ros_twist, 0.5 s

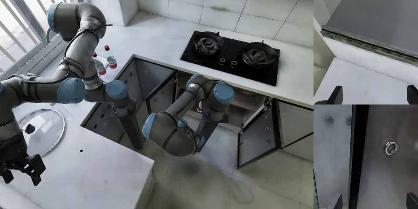R 71 84 506, 83 48 -30, 53 -84 13, 88. L -530 435 1175, -57 0 -82, 0 100 0, 87. Camera -563 1 1723, 52 7 -85, 7 -100 -4

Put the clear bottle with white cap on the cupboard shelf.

right_twist: {linear: {x: -0.165, y: 0.098, z: 0.222}, angular: {x: 0.02, y: 0.06, z: 0.51}}
right_gripper: {position: 0.088}
left_twist: {linear: {x: 0.000, y: 0.000, z: 0.000}, angular: {x: 0.00, y: 0.00, z: 0.00}}
left_gripper: {position: 0.087}
